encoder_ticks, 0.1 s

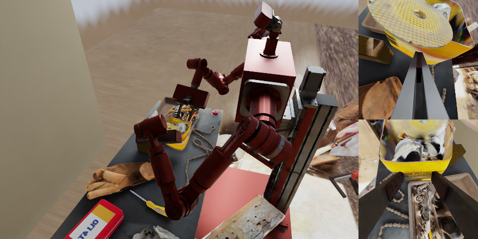R joints 137 -100 -116 -94 47 97 -25, 323 59 123, 15 73 -67, 98 -20 1, 51. L joints -121 -66 121 -120 -76 96 17, 341 194 116, -11 -66 -74, -97 -9 22, 0. Camera 86 934 865, 21 -75 -63, -96 -27 -1
3604,912,727,982,2583,3149,1761,51,668,1295,3422,684,1180,3146,2241,0

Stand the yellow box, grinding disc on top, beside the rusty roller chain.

3594,897,716,982,2564,3130,1771,50,678,1306,3409,681,1165,3145,2257,0
